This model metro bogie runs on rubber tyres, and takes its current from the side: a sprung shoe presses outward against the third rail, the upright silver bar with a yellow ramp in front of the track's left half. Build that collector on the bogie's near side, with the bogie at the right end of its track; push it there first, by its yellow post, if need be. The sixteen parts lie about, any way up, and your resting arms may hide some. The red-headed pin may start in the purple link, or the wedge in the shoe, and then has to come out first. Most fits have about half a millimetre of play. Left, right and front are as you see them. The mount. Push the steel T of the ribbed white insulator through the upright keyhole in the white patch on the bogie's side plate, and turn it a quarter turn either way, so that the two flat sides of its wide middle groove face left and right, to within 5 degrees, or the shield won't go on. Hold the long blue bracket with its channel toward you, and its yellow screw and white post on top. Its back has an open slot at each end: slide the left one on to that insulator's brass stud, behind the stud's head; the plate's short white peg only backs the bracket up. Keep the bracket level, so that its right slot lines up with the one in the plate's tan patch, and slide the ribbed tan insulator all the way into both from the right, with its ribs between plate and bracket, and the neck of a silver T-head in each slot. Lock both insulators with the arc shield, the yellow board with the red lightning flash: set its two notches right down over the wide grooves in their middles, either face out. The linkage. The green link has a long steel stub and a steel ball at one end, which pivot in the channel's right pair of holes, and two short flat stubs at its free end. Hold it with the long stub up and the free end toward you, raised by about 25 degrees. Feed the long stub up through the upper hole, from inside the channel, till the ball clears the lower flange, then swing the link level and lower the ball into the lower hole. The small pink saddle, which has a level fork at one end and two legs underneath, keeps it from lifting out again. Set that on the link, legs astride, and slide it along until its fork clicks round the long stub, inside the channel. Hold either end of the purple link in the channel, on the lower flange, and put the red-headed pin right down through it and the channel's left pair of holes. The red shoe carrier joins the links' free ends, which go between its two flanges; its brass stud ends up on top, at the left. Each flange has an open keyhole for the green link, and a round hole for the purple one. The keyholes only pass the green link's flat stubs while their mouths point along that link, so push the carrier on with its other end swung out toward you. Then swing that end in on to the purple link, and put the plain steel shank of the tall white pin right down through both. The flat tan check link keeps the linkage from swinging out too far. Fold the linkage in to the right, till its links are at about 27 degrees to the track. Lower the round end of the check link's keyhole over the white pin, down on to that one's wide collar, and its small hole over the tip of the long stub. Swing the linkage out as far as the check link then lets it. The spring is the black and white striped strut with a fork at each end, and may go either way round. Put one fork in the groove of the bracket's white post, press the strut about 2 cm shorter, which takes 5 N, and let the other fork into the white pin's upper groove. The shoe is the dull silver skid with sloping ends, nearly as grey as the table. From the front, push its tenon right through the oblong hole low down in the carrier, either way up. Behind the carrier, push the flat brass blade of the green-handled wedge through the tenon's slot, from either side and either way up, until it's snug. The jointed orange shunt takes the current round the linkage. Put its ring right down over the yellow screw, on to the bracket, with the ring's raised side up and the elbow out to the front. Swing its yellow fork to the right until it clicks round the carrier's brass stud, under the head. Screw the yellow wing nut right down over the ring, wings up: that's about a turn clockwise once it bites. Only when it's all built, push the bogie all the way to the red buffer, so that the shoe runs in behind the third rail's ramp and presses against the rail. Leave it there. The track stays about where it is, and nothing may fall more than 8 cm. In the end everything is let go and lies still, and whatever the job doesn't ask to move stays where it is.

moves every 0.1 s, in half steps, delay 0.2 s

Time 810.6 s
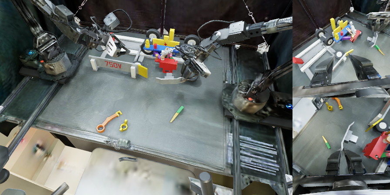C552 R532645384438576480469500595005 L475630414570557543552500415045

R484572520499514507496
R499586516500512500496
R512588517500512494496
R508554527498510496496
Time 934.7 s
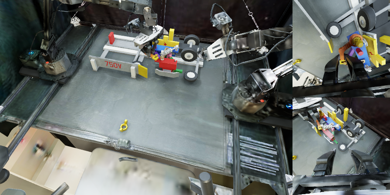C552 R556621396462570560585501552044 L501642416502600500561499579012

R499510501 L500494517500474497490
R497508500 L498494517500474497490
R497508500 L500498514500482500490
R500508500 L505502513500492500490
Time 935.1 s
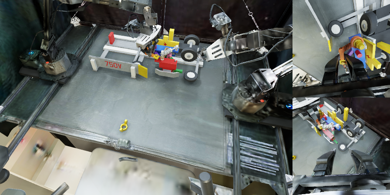C552 R555621396463570560585500552044 L501642416503600500548499588012

R500508500 L505500513
R500508500 L505500513
R499506501 L503500511
R500508503 L503500511
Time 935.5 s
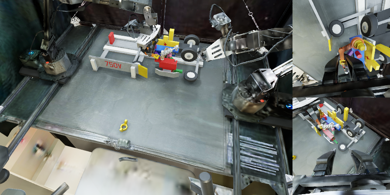C552 R555621396463570561585500552044 L501642416503600499546499589012

R499508501 L505500513
R500508500 L505500513
R500506500 L503500511
R500508500 L503502511
R499506501 L505502513
R500508500 L503502514
R499506501 L503500511
R499506501 L505500513
R500508500 L503502511
R500506500 L503500511
R500508500 L505500513
R499506501 L503502511
R499508501 L503500511
R500508500 L503502511
R500508500 L503500511
R500508503 L503500511
R500508500 L502502513
R500506500 L503500511
R500508500 L503500511
R499506501 L503502511
R499506501 L503502511
R500508500 L503500511
R500508500 L503494506
R500508500 L503490500500500497490
R499506501 L501492501500500497527
R500508500 L500492503500500497527
R500508500 L501492501500500497521
R500506500 L500490497
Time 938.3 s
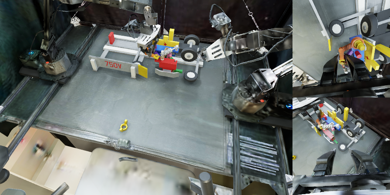C552 R555621396463570560585500552044 L502642417503600499546499589034

R500508503 L498492496
R499508501 L498492496
R499506501 L498492496
R500506500 L498478496
R500508500 L500466494
R500508500 L498454496
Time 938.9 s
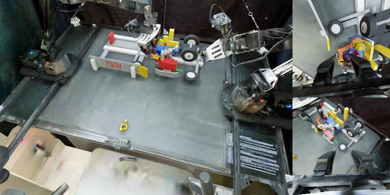C552 R555621396463570560585500552044 L502642417503600499545499589038

R499506501 L497444497
R500508503 L497446494
R500508500 L496448496
R500508500 L496468496
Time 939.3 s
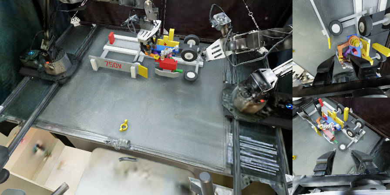C552 R555621396463570560585500552044 L502635417503600500545499589038

R500508500 L496486496
R499506501 L496494496500502500500
R499508501 L496494496
R501508501 L494494497
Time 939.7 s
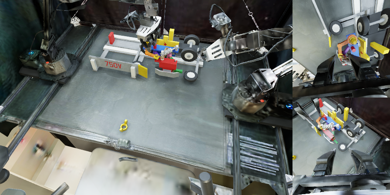C552 R555621396463570560585500552044 L502633417503600500545499589038

R500508500 L497494494
R500508500 L497494497
R500508503 L498494496
R500508500 L497494494
R499506501 L497494494
R499506501 L497494497
R500506500 L497494494
R500506500 L497494494
R500508500 L496494496
R499506501 L497494494
R499508501 L497494494
R499506501 L496496463500516500506
R500508500 L497494434500530500506
R500508500 L494496387500552500500
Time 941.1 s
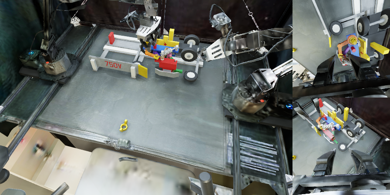C552 R555621396463570560585500552044 L502633417503600500546499589041

R500508500 L488496356501568501500
R499506501 L476502342501574501500
R499506501 L466506344501574501500
R501506501 L461514352503572500500
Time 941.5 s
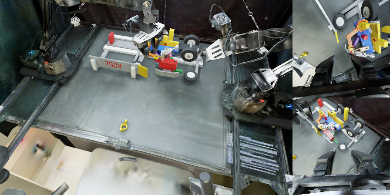C552 R555622396463570561585500552044 L500632397503600499573499568044

R500506500 L460524357503572500500
R500506500 L450540364503570503500
R501506501 L440552371504568504500
R500506500 L438564377504566504500
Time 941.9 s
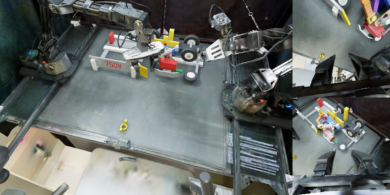C552 R555622396463570561585500552044 L493637371502600499596498527044

R501506501 L433572381504566504500
R501504501 L428576387504566504500
R500504500 L421578392503564503500
R500504500 L417580404503560503500
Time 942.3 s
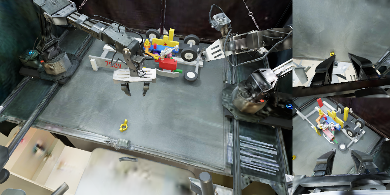C552 R555622396463570561585500552044 L485646353502600500600498493044

R500506500 L417578416504556501500
R500506500 L442572448504538501500
R500506500 L464570474503520503500
R500506500 L490542496501508501500
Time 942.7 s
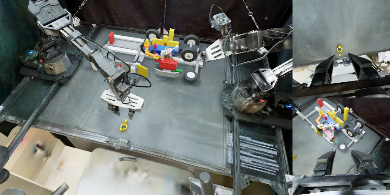C552 R555622396463571561585500552044 L473658338502600500593499462044

R500504500 L504518504500502500500
R500504500 L502506504
R501506501 L497504506
R500506500 L494504503
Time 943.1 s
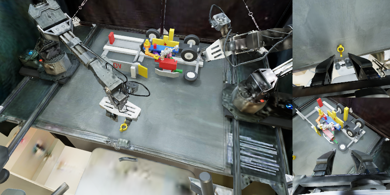C552 R555622396463571561585500552044 L473663337502600500592498461044

R501504501 L493504502
R500504500 L494502500
R500504503 L492504500
R500504500 L492504500
R501506501 L492504500
R500504500 L492504500
R501504501 L492504500
R500504503 L492504500
R499504501 L493504502
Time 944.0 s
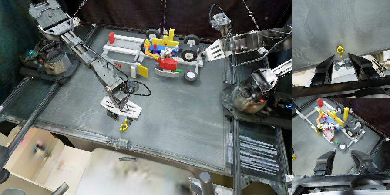C552 R555622396463571561585500552044 L474663338502600500592498461044

R500504500 L493504502
R500504500 L492504500
R501506501 L493504499
R500504500 L492504500
R500506500 L493504502
R500504503 L493504502
R499504501 L482524499504504504500
R501504501 L476540499506506506500
R500504500 L476538499506506506500
R500506500 L480538498504504504500
R500506500 L484536496
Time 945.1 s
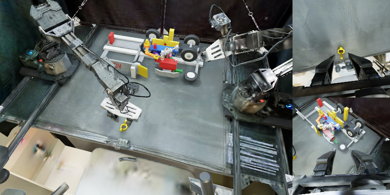C552 R555622396463571561585500552044 L473667338500600501592500461044

R500504500 L486534498
R501504501 L487528496
R500504503 L486526498
R499504501 L486522498
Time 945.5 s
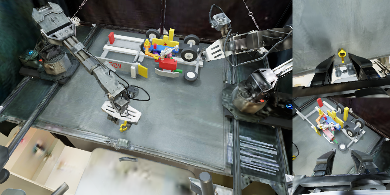C552 R555622396463571561585500552044 L472671338500600502592501460044

R500504500 L491514497
R500506500 L497506500
R500506500 L503502500500500500500
R500504503 L504502498
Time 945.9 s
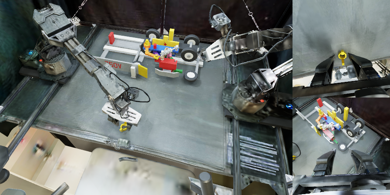C552 R555622396463571561585500552044 L472673338500600502592501460044

R501504501 L504502498
R501504501
R500506500
R500506500
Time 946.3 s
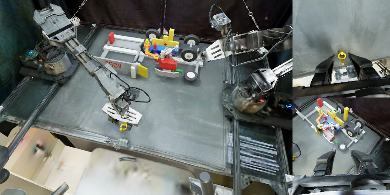C552 R555622396463571561585500552044 L473673338500600502592501460044

R500504503
R500504503
R501504501
R500504500
R500504500
R500504500
R500504500
R500504503
R499504501
R501504501 L500502503501500499471
R500504500 L499502501500500500471
R500504500 L499500501500500500483
R499504501 L497500503500500500489
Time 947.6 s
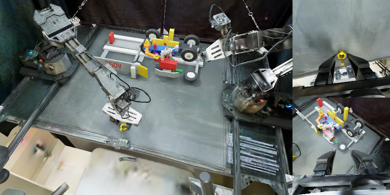C552 R555622396463571561585500552044 L473673338500600502592501460028

R500506500 L499498501500500500489
R501504501 L497498500500500500489
R500504500
R500504500
R500504500
R500506500
R499504501
R500504500
R500504500
hold
R501504501
R500504500
R500504500
hold
R501504501
L507462496498500496490
L512428490496500493490
L528400505496488493490
L549386521494476494490
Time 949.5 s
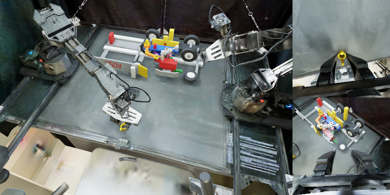C552 R555622396463571561585500552044 L473671338500600502592501460027

L565384551494460494490
L580384573494448494490
L579380586494444494490
L573382592497444494490
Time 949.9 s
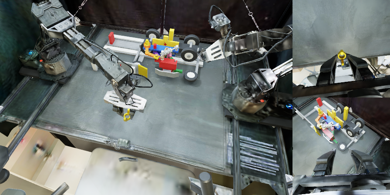C552 R555622396464571561585499552044 L481654346501600502598499480027

L556382595497444494490
L543384599497444494490
L538392605497444494490
L537402607497444494490
